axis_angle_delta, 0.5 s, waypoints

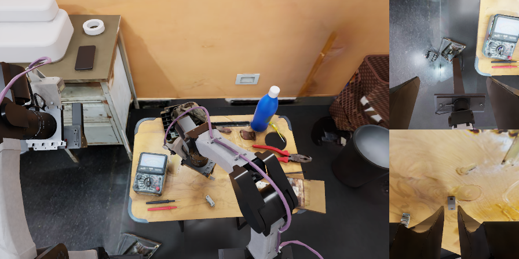R 279 -96 26, 2 0 -100, 83 -55 1, 17. L 278 267 304, 46 -3 -89, -1 -100 3, 87. Camera -7 -30 847, 49 -3 -87, -5 -100 1

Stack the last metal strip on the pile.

right position: -0.1 -0.3 -1.3; rotation: -0.48 0.37 0.79 1.1; gripper: 1.6
left position: 0.0 0.0 0.0; rotation: 0.00 -0.89 -0.46 0.1
